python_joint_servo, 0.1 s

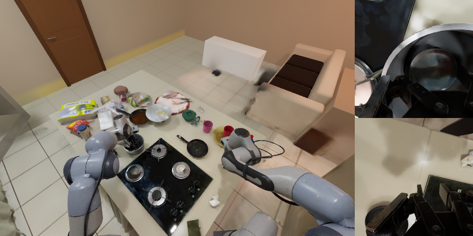R joints 39 -30 -41 -150 -23 125 -44, 393 -343 206, 0 0 -100, -86 50 0, 35. L joints 3 44 -4 -89 -10 126 32, 671 295 24, -11 -18 -98, 41 89 -21, 79. Camera -42 -4 1139, 68 -4 -73, -6 -100 0
right.servo_j([0.684, -0.516, -0.708, -2.626, -0.397, 2.188, -0.764])
right.gripper.move(0.035)
left.servo_j([0.060, 0.762, -0.068, -1.560, -0.169, 2.205, 0.550])
left.gripper.move(0.079)

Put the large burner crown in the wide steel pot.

left.servo_j([0.047, 0.748, -0.062, -1.548, -0.156, 2.221, 0.535])
left.gripper.move(0.064)
